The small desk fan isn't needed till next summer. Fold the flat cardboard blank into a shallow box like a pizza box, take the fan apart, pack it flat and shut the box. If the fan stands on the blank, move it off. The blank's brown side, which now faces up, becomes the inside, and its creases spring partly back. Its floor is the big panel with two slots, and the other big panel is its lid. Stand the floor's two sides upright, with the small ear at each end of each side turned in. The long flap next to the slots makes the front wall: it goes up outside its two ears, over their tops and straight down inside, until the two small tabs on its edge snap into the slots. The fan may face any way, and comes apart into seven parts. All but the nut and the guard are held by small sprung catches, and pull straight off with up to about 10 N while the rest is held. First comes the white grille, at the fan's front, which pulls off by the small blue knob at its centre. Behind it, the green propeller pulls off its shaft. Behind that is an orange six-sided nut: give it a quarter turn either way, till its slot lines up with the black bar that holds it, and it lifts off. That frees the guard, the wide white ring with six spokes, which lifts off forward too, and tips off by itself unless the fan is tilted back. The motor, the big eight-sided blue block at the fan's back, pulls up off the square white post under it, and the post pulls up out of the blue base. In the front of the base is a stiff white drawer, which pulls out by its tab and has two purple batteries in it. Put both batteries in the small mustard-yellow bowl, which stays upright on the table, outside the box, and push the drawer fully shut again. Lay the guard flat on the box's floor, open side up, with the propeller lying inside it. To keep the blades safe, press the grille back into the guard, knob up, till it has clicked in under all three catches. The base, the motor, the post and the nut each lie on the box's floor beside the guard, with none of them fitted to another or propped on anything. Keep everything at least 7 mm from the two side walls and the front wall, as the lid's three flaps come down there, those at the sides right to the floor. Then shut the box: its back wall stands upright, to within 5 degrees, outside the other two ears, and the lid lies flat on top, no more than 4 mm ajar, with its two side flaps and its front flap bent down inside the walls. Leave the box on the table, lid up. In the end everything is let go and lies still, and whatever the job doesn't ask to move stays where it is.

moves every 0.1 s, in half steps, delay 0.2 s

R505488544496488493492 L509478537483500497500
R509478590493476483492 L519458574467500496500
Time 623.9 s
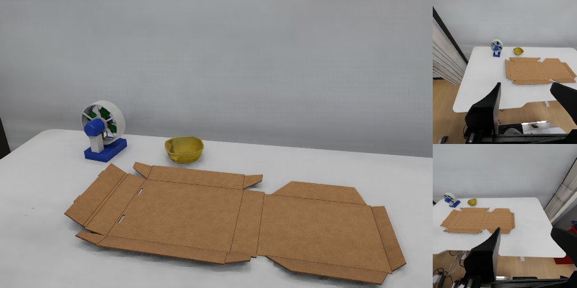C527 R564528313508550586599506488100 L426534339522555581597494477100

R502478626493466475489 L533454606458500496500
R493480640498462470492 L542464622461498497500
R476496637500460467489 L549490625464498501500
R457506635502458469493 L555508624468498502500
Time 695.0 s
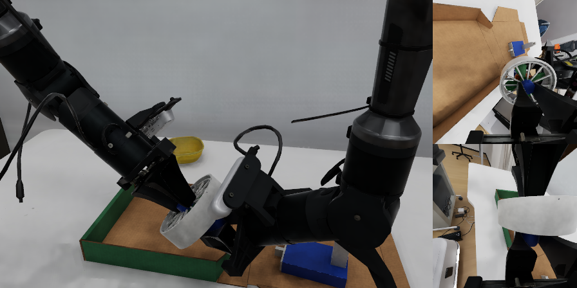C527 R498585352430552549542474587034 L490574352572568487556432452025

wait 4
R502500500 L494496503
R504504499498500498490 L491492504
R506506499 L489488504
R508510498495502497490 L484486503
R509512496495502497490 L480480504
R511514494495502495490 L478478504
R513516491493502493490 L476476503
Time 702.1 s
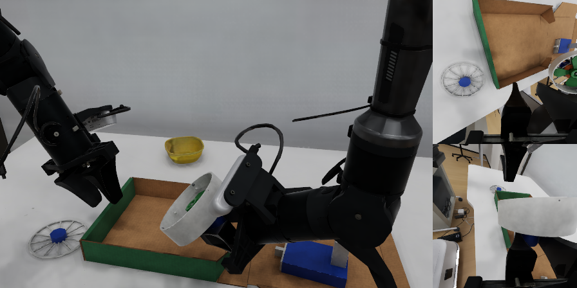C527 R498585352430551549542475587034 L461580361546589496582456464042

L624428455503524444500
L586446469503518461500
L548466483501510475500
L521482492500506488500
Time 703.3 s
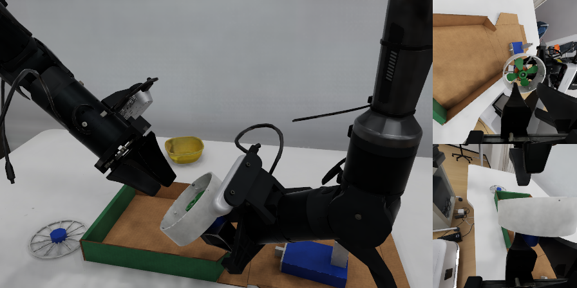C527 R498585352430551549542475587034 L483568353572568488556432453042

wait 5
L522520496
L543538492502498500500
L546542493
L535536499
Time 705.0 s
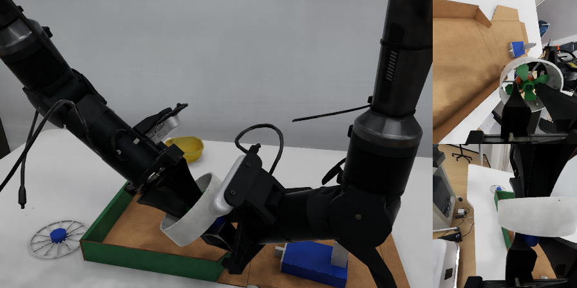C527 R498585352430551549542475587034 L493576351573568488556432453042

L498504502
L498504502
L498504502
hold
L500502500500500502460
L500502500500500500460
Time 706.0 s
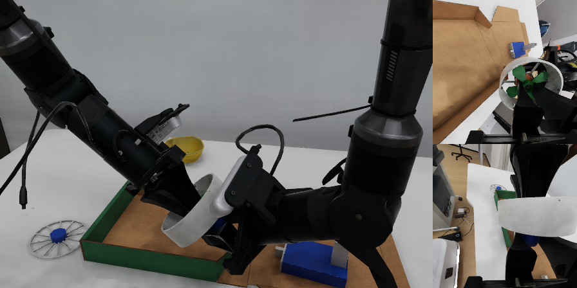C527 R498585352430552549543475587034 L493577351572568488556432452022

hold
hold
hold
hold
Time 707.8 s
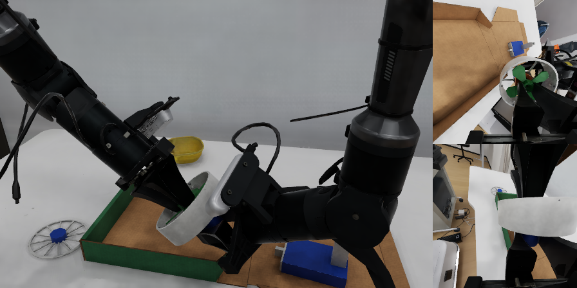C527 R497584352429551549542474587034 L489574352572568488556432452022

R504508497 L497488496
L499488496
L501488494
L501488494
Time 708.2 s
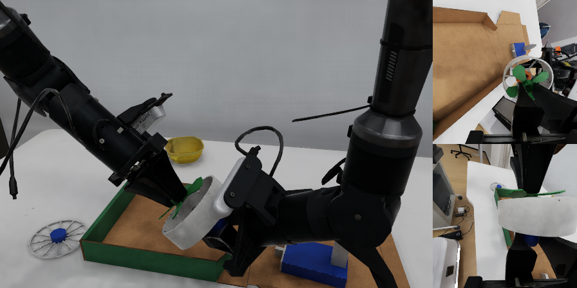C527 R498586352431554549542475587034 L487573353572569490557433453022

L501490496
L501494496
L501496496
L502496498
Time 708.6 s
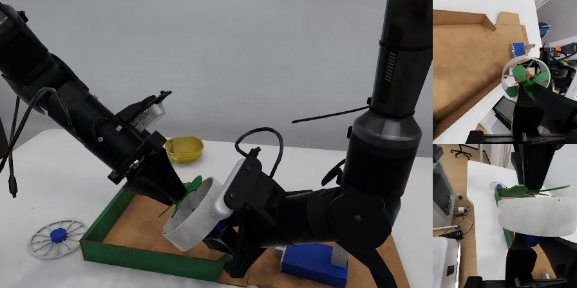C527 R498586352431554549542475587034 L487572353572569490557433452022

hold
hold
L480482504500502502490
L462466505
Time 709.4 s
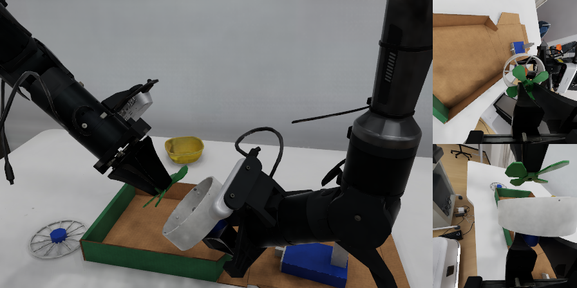C527 R498586352431554549542475587034 L480569355569571489560435453022

R494490503503498504490 L400556603500478551490
R493488504505498503490 L400558605500478551490
R494488503 L400556605502476551490
R494490503 L398556605504476550490
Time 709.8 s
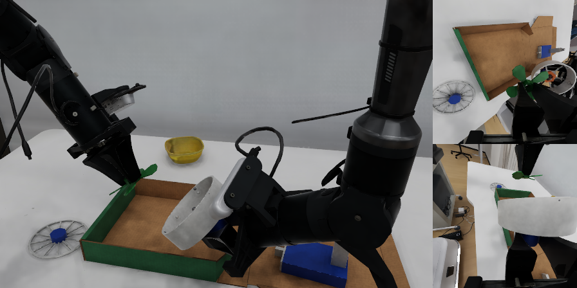C527 R498586352431553549543475587034 L465576369549587494579453461022

R496492503 L399554607504476550490
R496492503 L399554607504478550490
R496492503 L406556602503478548490
R496492503 L412560593503478546490
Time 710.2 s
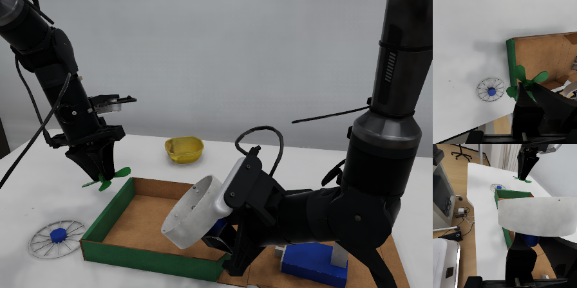C527 R498585352430552549543475587034 L449584385524597498593477471022

R496492503 L439572563500486531490
R496494503 L465582538501492516490
R496494503 L486572521
R496496503 L500558518
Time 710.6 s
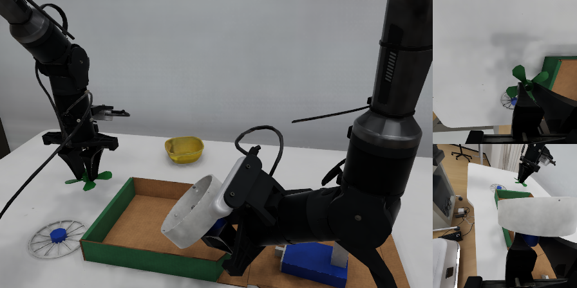C527 R498585352430552549542475587034 L436594397501600499598499480022

R498498502 L501542518
L501534516
L502530512
L502528512
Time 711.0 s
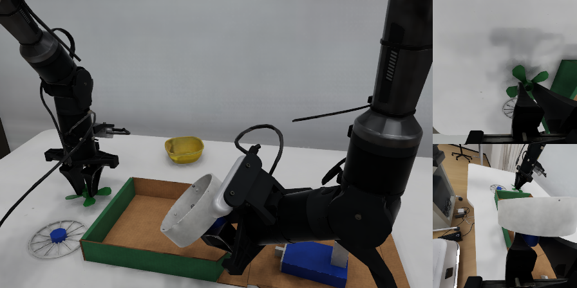C527 R498585352430552549542475587034 L435603398500600498598500481022

L500520512
L502514510
L500510510
L500510510
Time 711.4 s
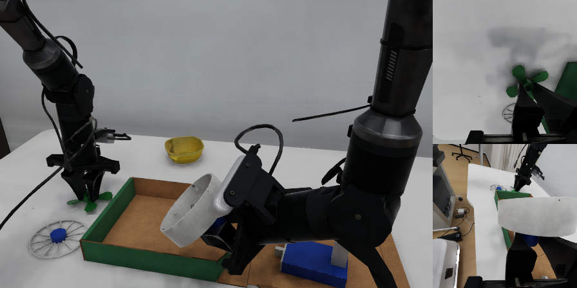C527 R498585352430552549542475587034 L435605398500600498598500481022

L502508510
L502508510
L502508508
L501504506
L501502504
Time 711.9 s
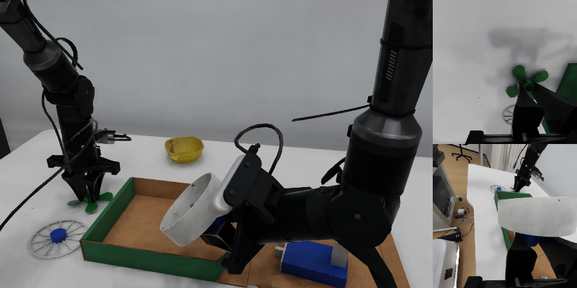C527 R497585352430552549542475587034 L435606399500600499598500481022

hold
hold
L500502500500500500521
L500502500500500500521
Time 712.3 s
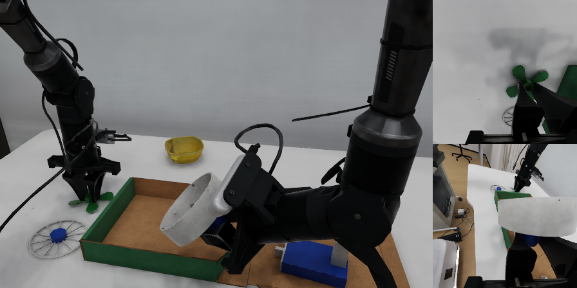C527 R497585352430552549542475587034 L435606399500600500598500481022

L500500500500500500516
hold
hold
hold
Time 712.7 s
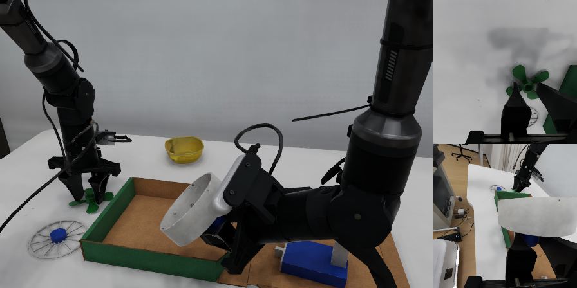C527 R497585352430552549542475587034 L435607399500600500598500481042

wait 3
L504454497
L507412493
L534400465499506484500
L559410437498514470500
L586434410496522458506
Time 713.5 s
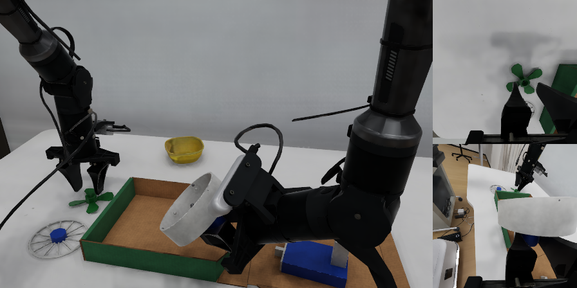C527 R497585352430552549542475587034 L436599400501600502598500482042

L602446398495524452506
L608450395496524450506
L610448397500524449500
L609446399500524449505
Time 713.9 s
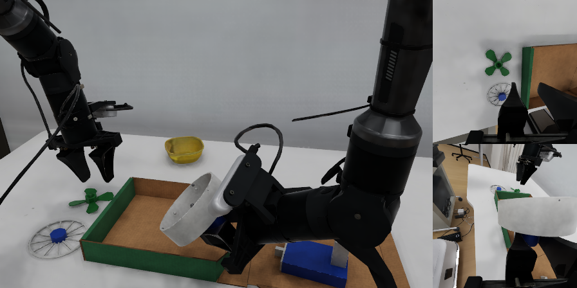C527 R497585352430552549542475587034 L447587387522598500594479473048

L609444401502524449500
L607444402502522449505
L608444397500522449500
L606442396500524447505
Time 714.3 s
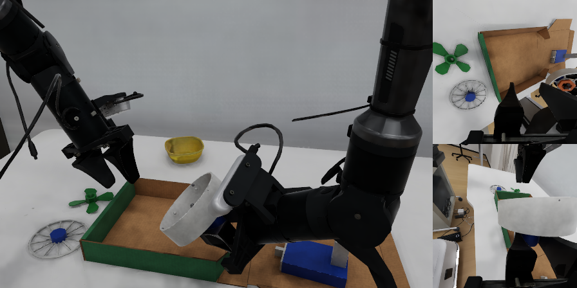C527 R497585352430552549542475587034 L464579372547588497581456462054

L606440396500524447500
L572456429499518464500
L539474460500510480500
L517488482498504490500
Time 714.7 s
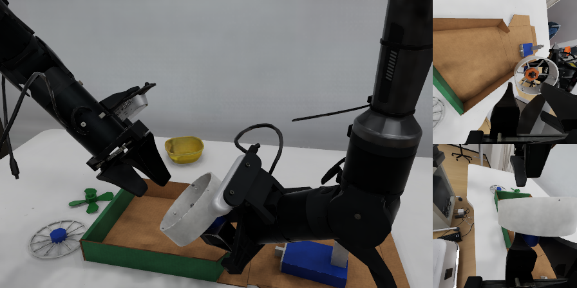C527 R497585352430552549542475587034 L480571357568573491562437454059

L508494486499504494500
L508494486
L506494487
L506496489
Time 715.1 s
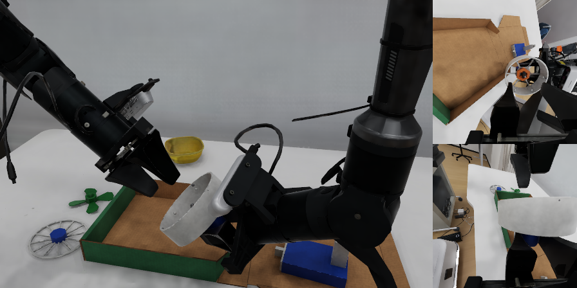C527 R497585352430552549542475587034 L482569355571570490558434452059

L505496493
L502498498
hold
hold
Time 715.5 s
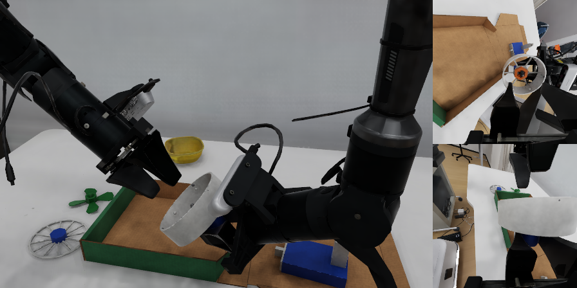C527 R497585352430552549542475587034 L483568353572569488556433452059

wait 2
L514512497
L527524495
L538536495
L538546497500496502500
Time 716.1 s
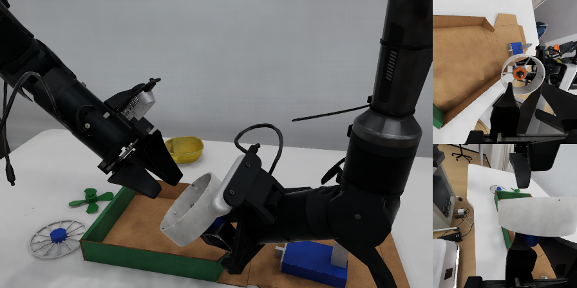C527 R497585352430552549542475587034 L485568353573568488555432451059

L533544500
L527540501
L520534500
L518530500
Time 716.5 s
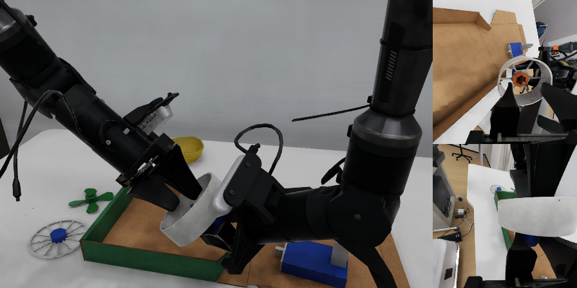C527 R497585352430552549542475587034 L491573351573567489555432452059

L516526501
L515524503
L509518506
L505512507
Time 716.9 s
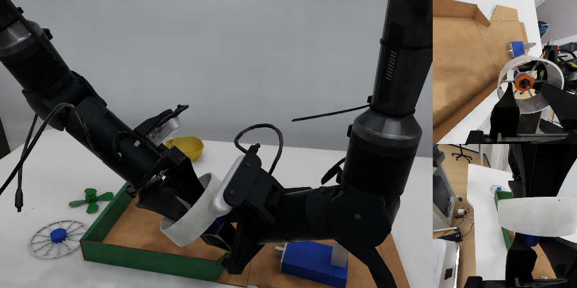C527 R497585352430552549542475587034 L494577350573567488556432452059

L503510506
L503508506
L501508506
L501510506
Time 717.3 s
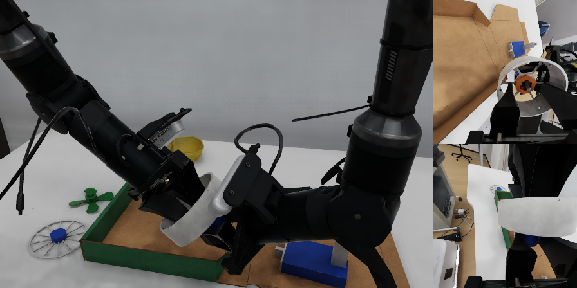C527 R497585352430552549542475587034 L494578350573567489556432452059

L501508506
L501504504
hold
hold
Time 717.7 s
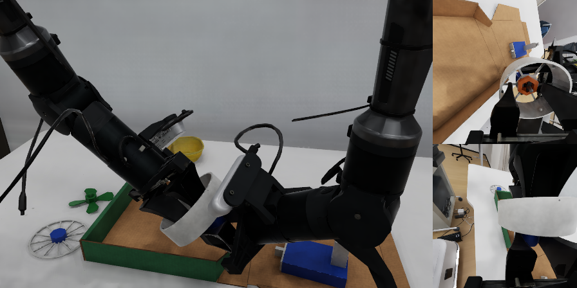C527 R497585352430552549542475587034 L495579351572568489556433452059

L500500498500500500460
L500500498500500500460
L498502500500500500460
L498502500500500500460
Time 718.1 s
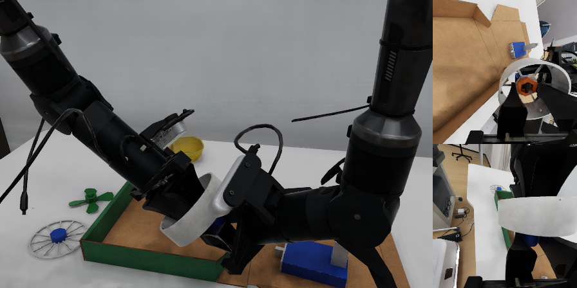C527 R497585352430552549542475587034 L495579351572568489556432452048

L498502500500500500460
hold
hold
hold
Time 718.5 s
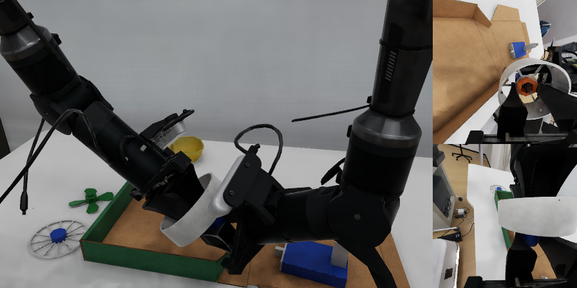C527 R497585352430552549542475587034 L495579351572568489556433452047

hold
L498502498498500500514
L498502498498500500505
L500500498
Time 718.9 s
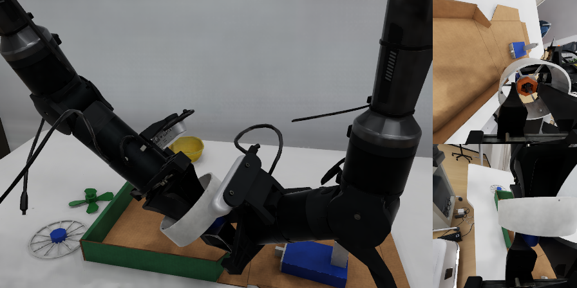C527 R497585352430552549542475587034 L495579351572568489556433452048

hold
hold
hold
hold
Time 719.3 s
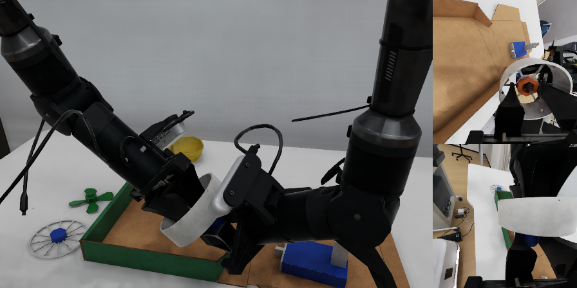C527 R497585352430552549542475587034 L495579351572568489556433452052

L498496498
L494494499
L496494499
L498494498
L498496500
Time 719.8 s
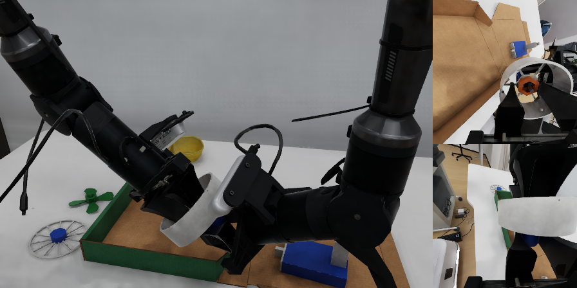C527 R497585352430552549542475587034 L494579351572568488556432453052

L498496500
L498494500
L498494500
L498496500
hold
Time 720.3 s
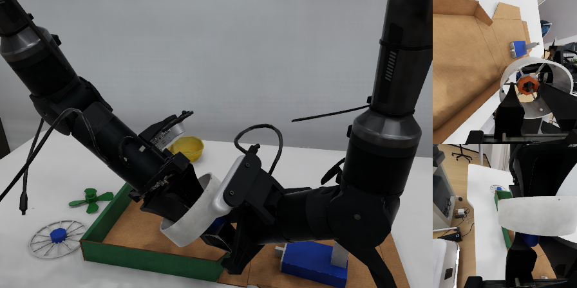C527 R497585352430552549542475587034 L494579351572568488556432453052

L500498500500500500460
L502496500500500500460
L502498500500500500463
L500502502500500500466
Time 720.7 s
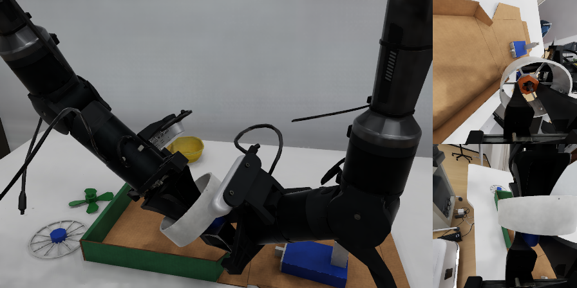C527 R497585352430552549542475587034 L494579351572568488556432452036

L500502502500498500466
L500500502500498500466
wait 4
L500500502476478505490
L500500500453456507490
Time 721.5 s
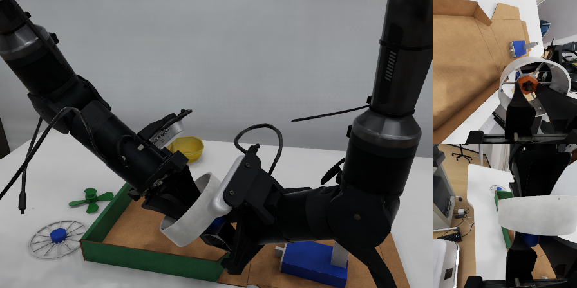C527 R497585352430552549542475587034 L494578351572568488556432453035

L498500500435440511490
L498498500429436512490
L498498500427434510490
L500496500427434510490
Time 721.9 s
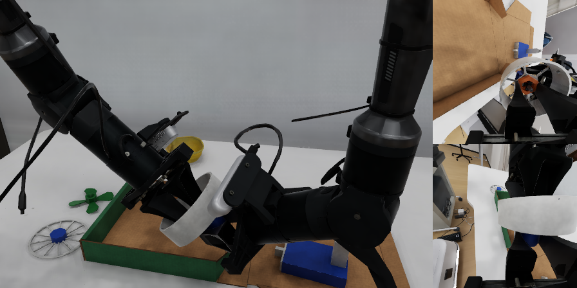C527 R497585352430551549542475587034 L494578351572568489566427484035

L498496500427434510490
L498498502427432512490
L496498503427432512490
L496498503425430513490
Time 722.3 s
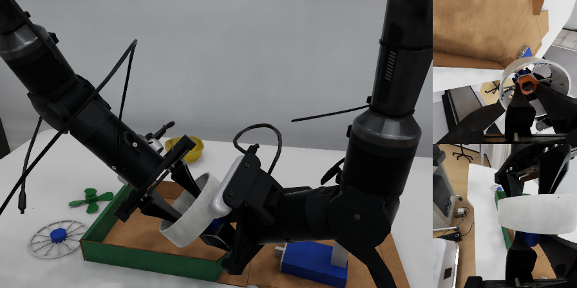C527 R497585352430552549541474587034 L494578350572568488566436538035

L493496504443448509490
L491496504461464508490
L491496506478478504490
L491496504484484503490
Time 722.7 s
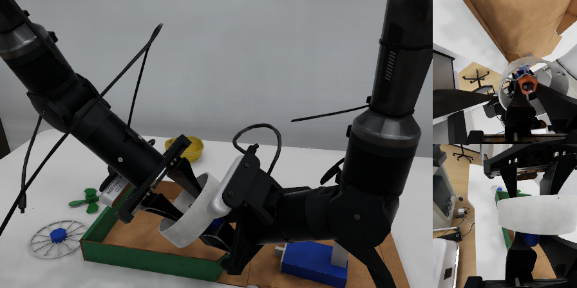C527 R497584352429551549541474587034 L494577350573568488549461578035

R502504500 L491498504484486503490
R504504499 L491498504484486503490
R504506499 L491500504487486505490
R504504497 L491500504487488505490
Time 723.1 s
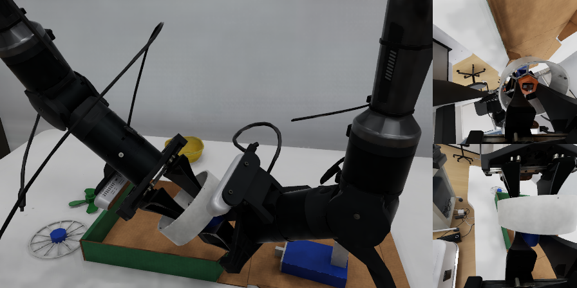C527 R497584352429550549542474587034 L494577350573567488542470586035

R502504498 L490500502489490504490
L492500500489492504490
L492500500496498503490
L492498500502504502490
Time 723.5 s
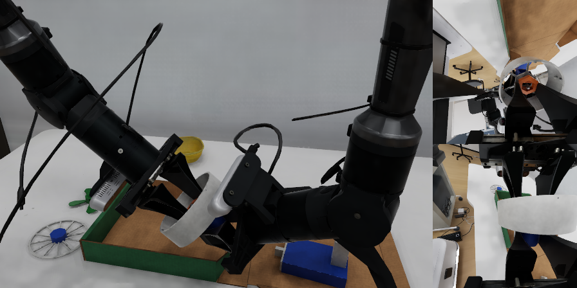C527 R497585352430552549542474587034 L493576351573568489536477591035

L492498500508508500490
L492498500512512500490
L494500499510510500490
L494502499506508501490
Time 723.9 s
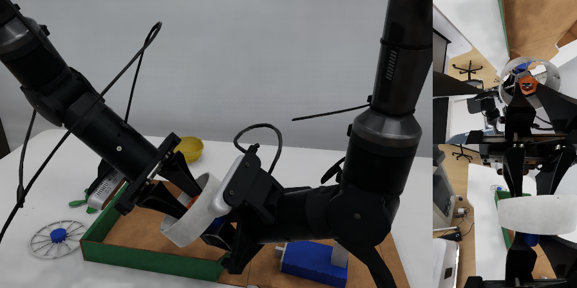C527 R497585352430552549542474587034 L492576351573568489536476590035

L495502497
L495502497
L496502499
L496502499
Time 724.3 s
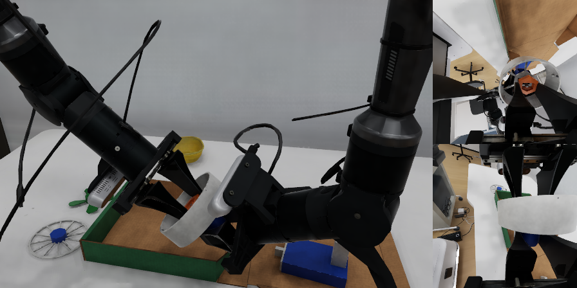C527 R497585352430552549542474587034 L492575351573568489538474589035

L496502499
hold
hold
hold
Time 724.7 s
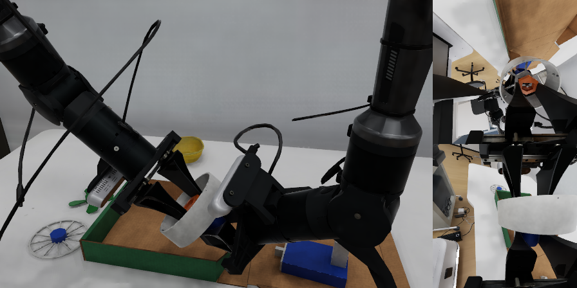C527 R497585352430552549542474587034 L492575351572568488539473588035

L484488503
L469474506
L458466506
L458462502
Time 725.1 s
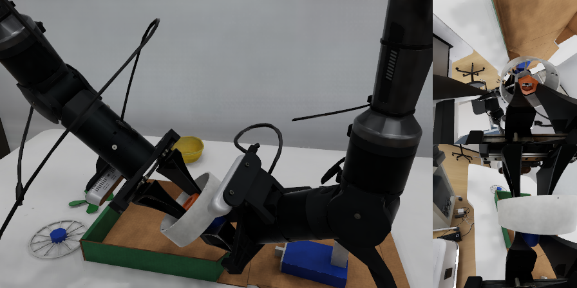C527 R497584352430551549542474587034 L491574352572568489540472587035

L476454515506520509490
L494448532516540519490
L503454548526554528490
L504462550529558533490
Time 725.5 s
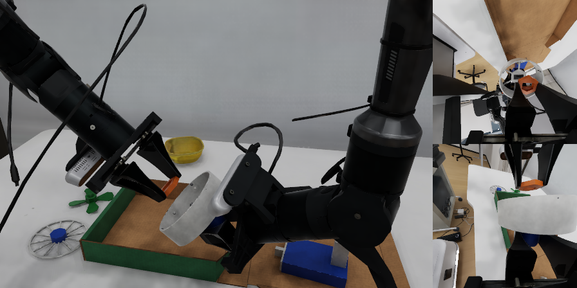C527 R497584352430551549542474587034 L484569355569571488545470584035

L505488548527560535490
L503508548526560538490
L504530552526560538490
L505542556525560536490
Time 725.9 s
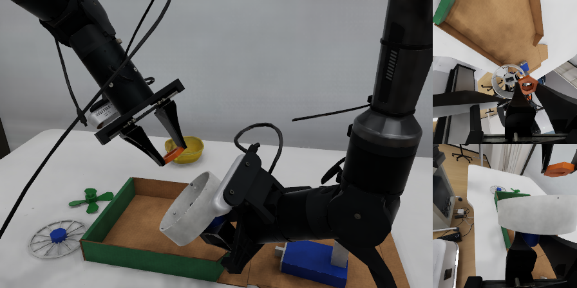C527 R497584352430551549542474587034 L484563366551585484574467558035

L507558556527558535490
L506566554527560535490
L508582551527558533490
L508596549527558531490
